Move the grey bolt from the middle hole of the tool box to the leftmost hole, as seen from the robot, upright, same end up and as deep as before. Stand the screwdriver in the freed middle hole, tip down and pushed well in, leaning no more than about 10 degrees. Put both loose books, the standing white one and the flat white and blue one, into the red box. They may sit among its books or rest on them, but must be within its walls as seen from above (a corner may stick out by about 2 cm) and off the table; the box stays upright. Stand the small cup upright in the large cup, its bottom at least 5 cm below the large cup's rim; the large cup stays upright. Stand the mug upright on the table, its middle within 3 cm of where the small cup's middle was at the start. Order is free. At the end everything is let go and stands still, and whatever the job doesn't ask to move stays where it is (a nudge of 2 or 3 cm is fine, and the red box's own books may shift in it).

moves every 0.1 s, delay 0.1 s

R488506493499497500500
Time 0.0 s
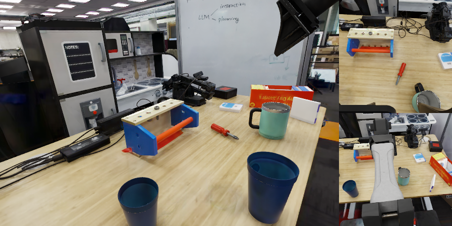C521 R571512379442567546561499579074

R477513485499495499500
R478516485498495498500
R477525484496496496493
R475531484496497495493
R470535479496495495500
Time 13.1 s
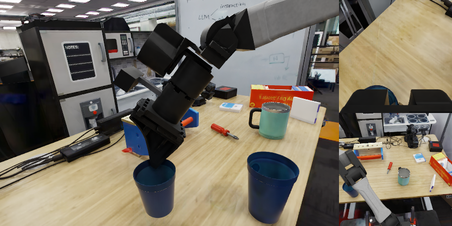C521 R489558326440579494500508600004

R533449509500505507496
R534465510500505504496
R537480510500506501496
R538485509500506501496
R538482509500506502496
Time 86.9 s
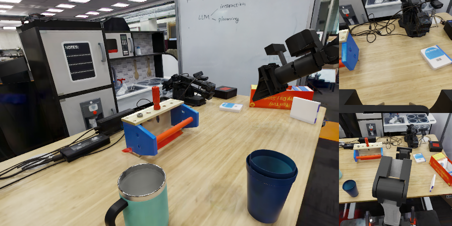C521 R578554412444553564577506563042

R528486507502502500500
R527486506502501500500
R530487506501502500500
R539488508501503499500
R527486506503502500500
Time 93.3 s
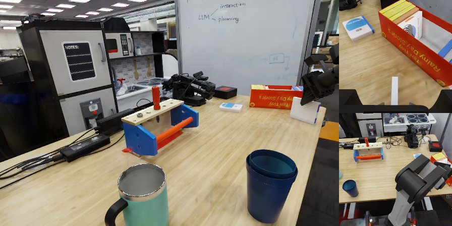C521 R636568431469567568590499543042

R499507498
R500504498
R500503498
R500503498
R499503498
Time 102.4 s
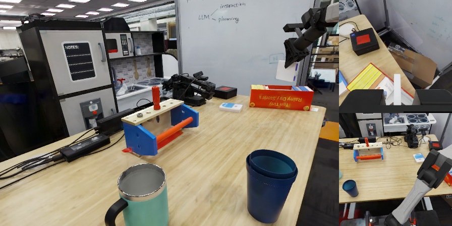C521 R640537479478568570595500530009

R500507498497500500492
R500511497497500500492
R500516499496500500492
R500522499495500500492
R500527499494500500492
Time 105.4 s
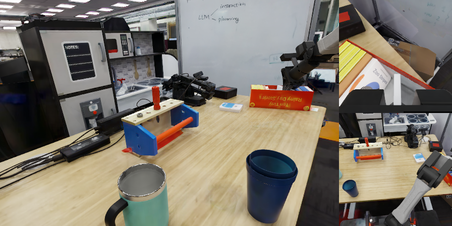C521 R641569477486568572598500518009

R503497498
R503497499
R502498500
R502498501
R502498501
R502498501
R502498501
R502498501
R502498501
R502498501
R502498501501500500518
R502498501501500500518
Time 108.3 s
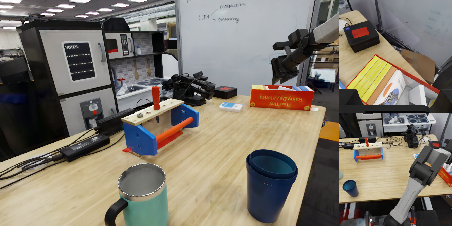C521 R628555475488563577598496519042

R444486492505495504505
R451488494504495504500
R450492493503494505507
R449494492503495505508
R445496490503495504505
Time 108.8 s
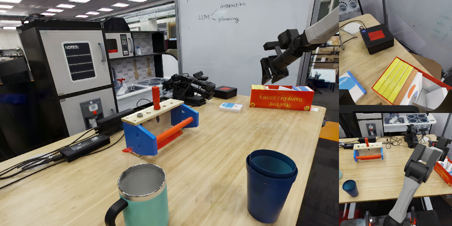C521 R615555472485560578598496522055

R452494493503495504500
R451496492504494505507
R451501492504495505507
R448507489503495504500
R455505491502495504500
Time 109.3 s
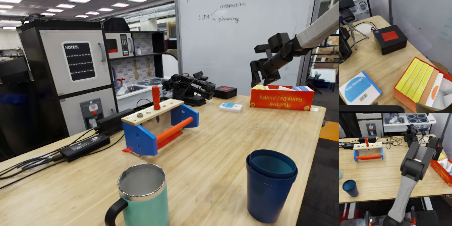C521 R602557470482557580597496524065

R454512491501495504506
R458520491500496504506
R460526491499496503500
R460533488497495502500
R467534488496495502500
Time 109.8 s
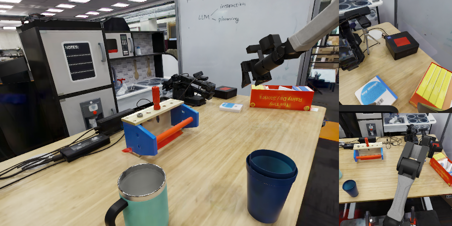C521 R591556468479552583596497526071

R471534489496496502500
R474531491497496502500
R473530491497496502500
R473530490496495502500
R473529490496495502500
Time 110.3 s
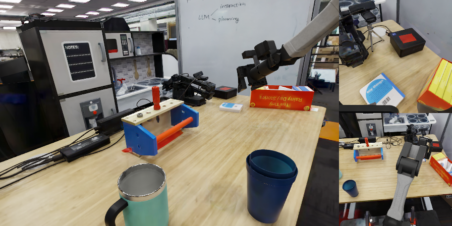C521 R587561467479552583596497527071

R474528490496495502500
R474527490497495502500
R475528490497495502500
R477526490496495501500
R479525490496495501500
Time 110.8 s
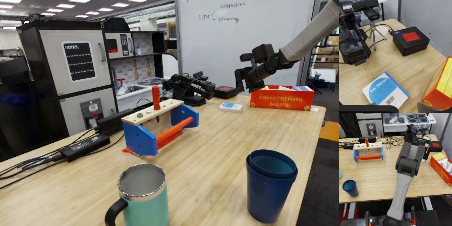C521 R585564467478551583596497527071

R480522491496496502500
R479521491496495502500
R479521491496495502500
R479521491496495501500
R481517493497496501500
R487508497498497502500
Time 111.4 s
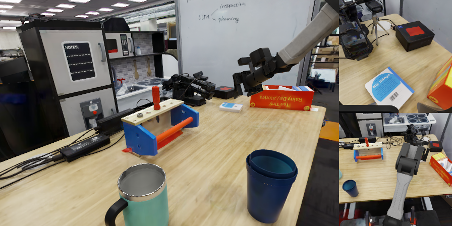C521 R582569465477554581596497529071

R493498501
R497494504
R499493504
R499493504
R499493504
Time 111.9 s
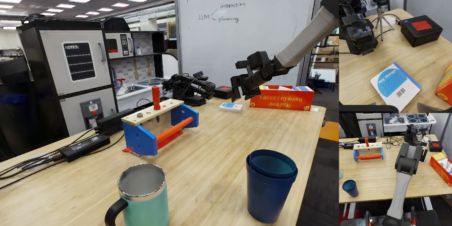C521 R580571463475556579595499531071

R500494504
R500496502
R501498501
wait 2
R494503514501500500500
R489507527502500500500
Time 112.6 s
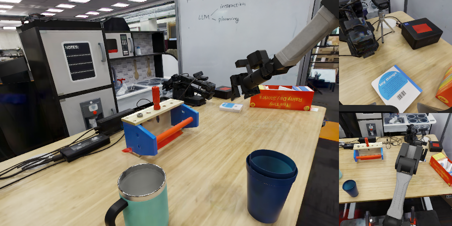C521 R579570464474554580595499531071

R490509526
R492518524500499499500
R491521527500499499500
R488521534501499500500
R494517525
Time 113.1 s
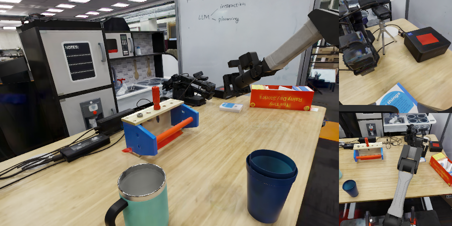C521 R572571478473550582595500531071

R496517522501500499500
R497517522
R498518522
R500520517
R502518512500500498500
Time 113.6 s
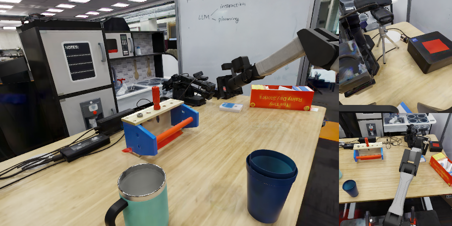C521 R568575487472548583595501532071

R504518507
R505518504
R506519503
R506519502
R506519502
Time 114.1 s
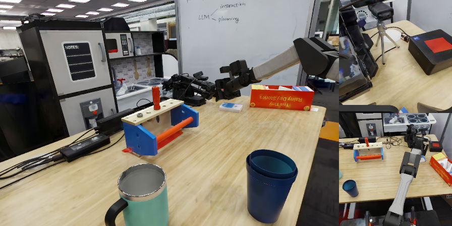C521 R567579490472548583595501532071

R506519503
R506516503
R506513502
R506510502
R505508502
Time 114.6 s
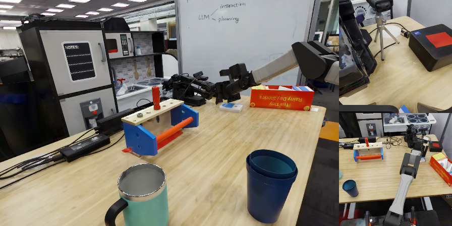C521 R567582490472549583595501532071

R506508502
R506509502
R505509501
R504507500
R501503500
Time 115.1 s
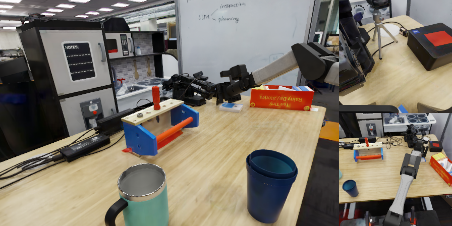C521 R568584491473549583595500532071

hold
hold
R500499495
R501498490500498500500
R503502484498497499500
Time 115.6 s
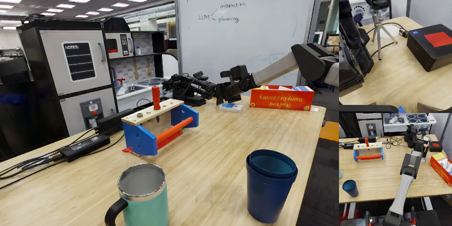C521 R568584491472547584595499532071

R503499481496495498500
R502499481495494498500
R501499481496494498500
R501499482496493498500
R502499481496493498500
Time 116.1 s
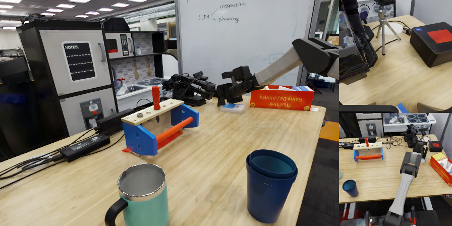C521 R569585487468548582593499536071

R502499480496493498500
R503499479496493498500
R504500477495491498500
R505500474495490497500
R507500473495489497500
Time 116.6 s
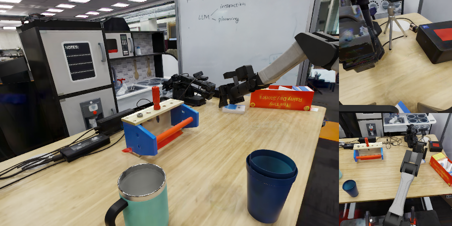C521 R569584482462550578590499544071

R508501472495488497500
R511501469495487497500
R513501467494485496500
R517502464494483495500
R520503463494482495500
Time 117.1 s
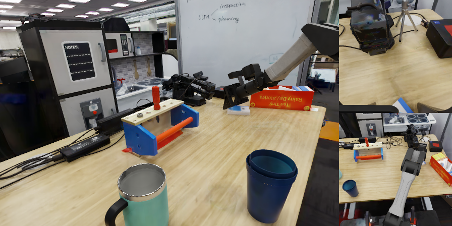C521 R572584474452553570582499557071

R526503461494483495500
R530504460494484495500
R534505462494489494500
R536505464494493494500
R540505466494497494500
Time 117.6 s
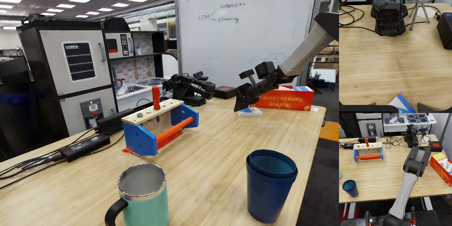C521 R580583465442557558571499571071

R544506466493498494500
R535506473494500495500
R536506474494500494500
R540507472494500494500
R537507473494501494500
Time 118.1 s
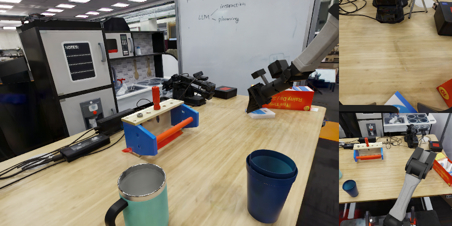C521 R593582457442562553568500574071

R542508473494502494500
R544508472494502493500
R539508474494501493500
R542508473494502493500
R544508472494502492500
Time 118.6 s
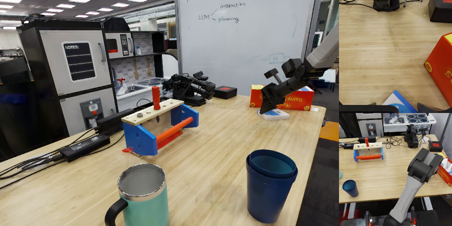C521 R606582451443565551567501574071

R540508473494502493500
R543508473494502492500
R545509470494502492500
R539509472494502492500
R539508472494502493500
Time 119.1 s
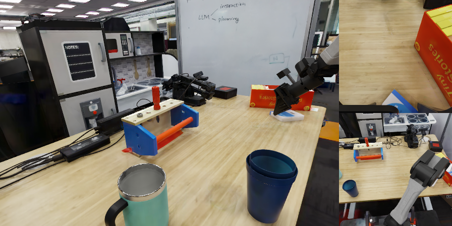C521 R619582446446569548567501574071

R536508472494502492500
R536508472494502492500
R530508475495502493500
R526507476495502493500
R524507476495502493500
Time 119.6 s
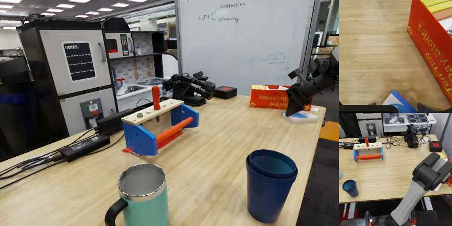C521 R629582442447571547567501574071

R523507477495503493500
R521507478494503494500
R520507478494503494500
R519507479494503494500
R519507479494504494500
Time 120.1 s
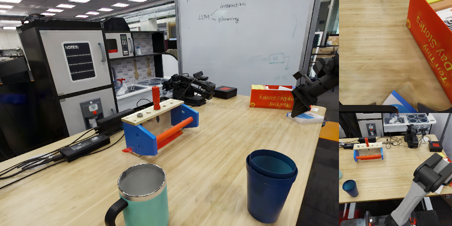C521 R633582439448573545566500575071

R519507479495504494500
R517507480495504494500
R514506481495504494500
R512506482495503494500
R512506482495503495500
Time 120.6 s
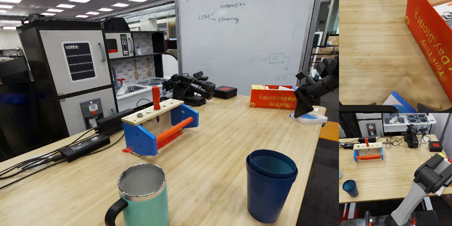C521 R636583438449573545566500575071

R512506482495503495500
R512506482495504495500
R509505486495504495500
R505505490496503497500
R502503494498502499500
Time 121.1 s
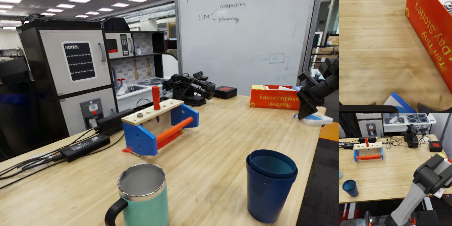C521 R638583435452576544567499574071

R500502496
R499502498
R498502499
R498501499
R498501499
R498501499
R498501499
R498501499
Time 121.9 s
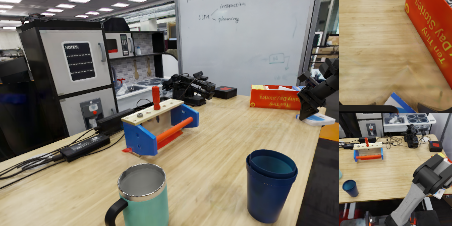C521 R639584434454577544568499573071

hold
hold
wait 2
R500486505503499499500
R501470511507499499500
R504460512508502501500
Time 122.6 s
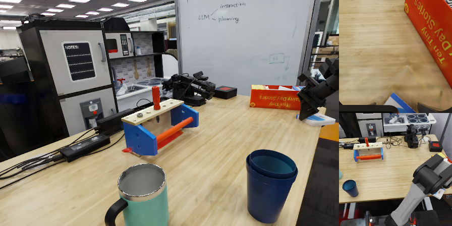C521 R639584434454577544569499573071

R507449516509505504500
R510454515506508509500
R510462511502510513500
R508470509499510516500
R506469511499510517500
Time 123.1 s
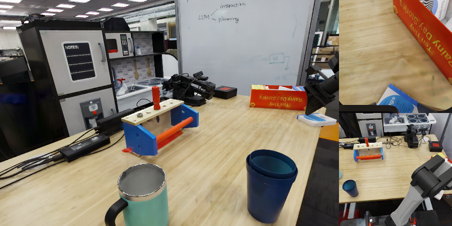C521 R643578430454577544578510562071

R505468515500510518500
R506470515500511518500
R506473513499511518500
R506476511497511519500
R506478511497510519500
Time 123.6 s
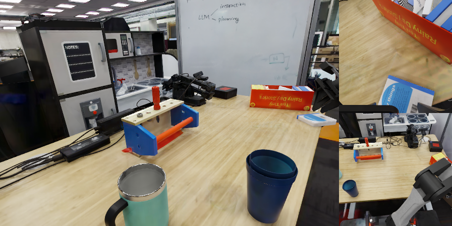C521 R647574426449574544584532544071

R507480511497510518500
R508481510497510518500
R508481510497511518500
R509481510497511518500
R510481509497511518500
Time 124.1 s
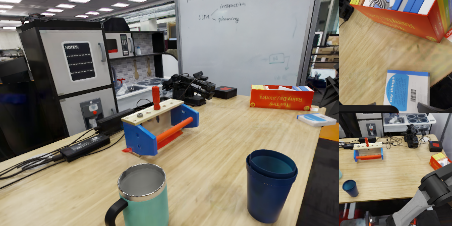C521 R651573421441568544579558517071

R510481509497511518500
R511481509498511517500
R512481509498511517500
R512482509497512517500
R513483509497512517500
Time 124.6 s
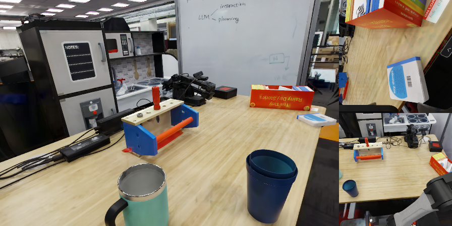C521 R654571417435561546565576491071

R513483508497512517500
R515489507497512516500
R516495507498511515500
R512496509500507511500
R509498512504503506500
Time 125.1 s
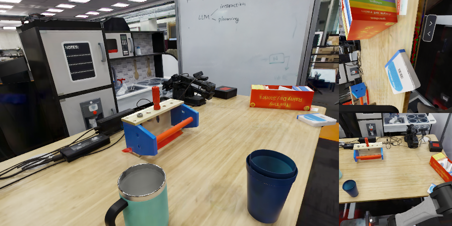C521 R658572414432554550544584468071

R507498515507500502500
R508499515508499501500
R509500515509499500500
R510499516509499499500
R510498516510499498500
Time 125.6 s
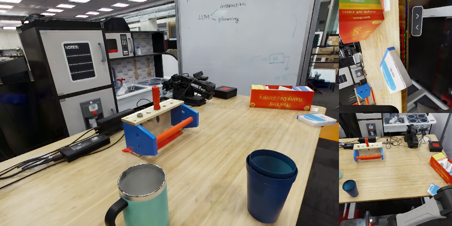C521 R658575412431552550537585462071

R511499516510499498500
R511499516510499498500
R510497516510499498500
R509494517510499497500
R509491517510498497500
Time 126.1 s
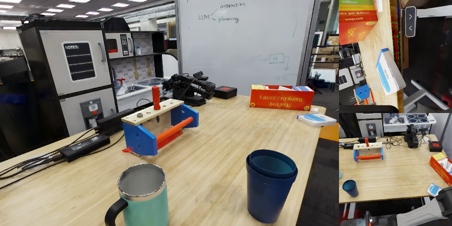C521 R659578412431552550536585462071

R508491516510498498500
R508491515510498498500
R508491515510498498500
R506492513508498498500
R504495508506499498500
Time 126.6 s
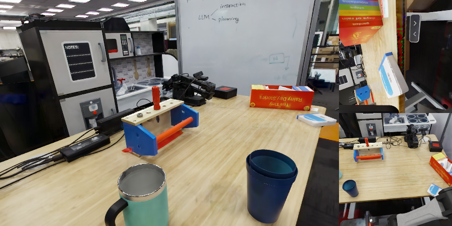C521 R660577414431550552537586466071

R502498504504499499500
hold
hold
hold
hold
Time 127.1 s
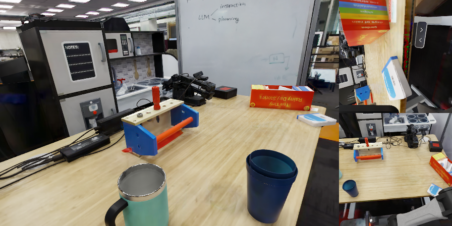C521 R661576416431548554538588470071

hold
R495510503
R490518505
R489516502
R481514500495500503500
R478513500494500503500
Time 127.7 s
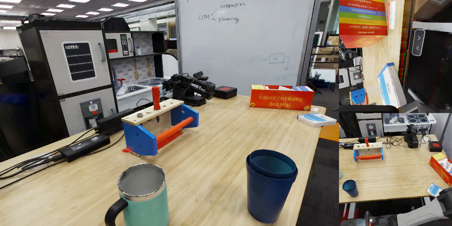C521 R662580419433548556541587474071

R477513501494500504500
R480512497493500504500
R483510496492501504500
R484508496493501503500
R484507498494501503500
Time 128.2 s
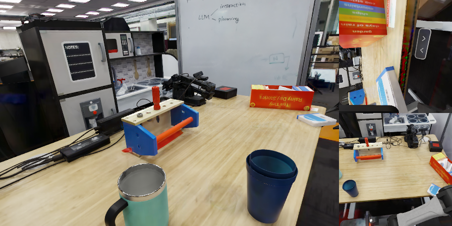C521 R658583422432548556541588475071

R483507497494501503500
R484508497493501503500
R484508496493501503500
R487508495493501502500
R489507493494501502500
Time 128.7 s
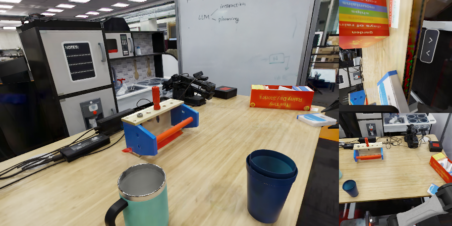C521 R655583424431547555540588475071

R491507492494501502500
R492507492494501501500
R492507492494501501500
R492507492494501501500
R494505494495501501500
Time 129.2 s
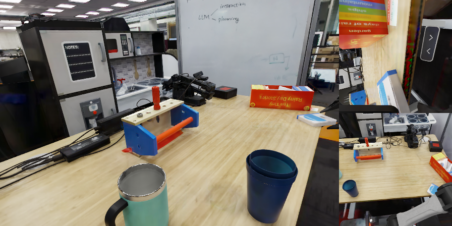C521 R653584424431548555539588473071

R497503497
R499501499
hold
hold
hold
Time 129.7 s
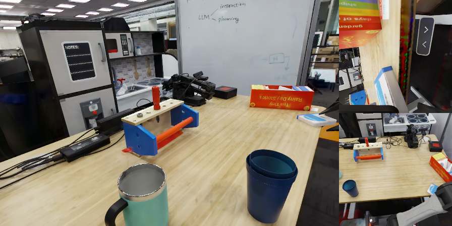C521 R652585422431549553538587469071

R500492500501500500467
R500484500501500500467
R500475501501500500460
R502468502501500498464
R504477502501500496469
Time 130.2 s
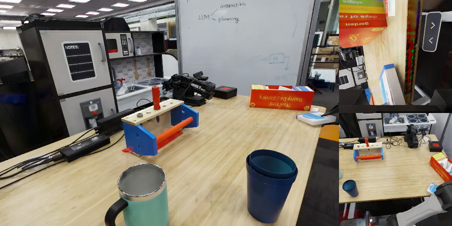C521 R651582422429547553535588469032

R506494501500500493478
R508492499498501492483
R508479498497501492483
R509467500499501491484
R510459505503500491490
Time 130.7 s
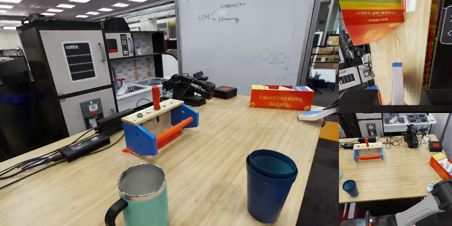C521 R650573422427545552532589468017

R509462508506500493490
R509470511508499495490
R508477511508499496490
R507480510508499497490
R507480509508499497490
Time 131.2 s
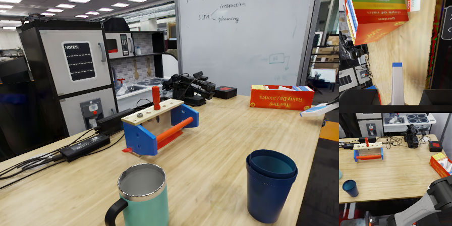C521 R650568420430551550536586463017

R507480509508499497490
R506481509507499497490
R505485507506500498490
R502492503503500500490
R500498500
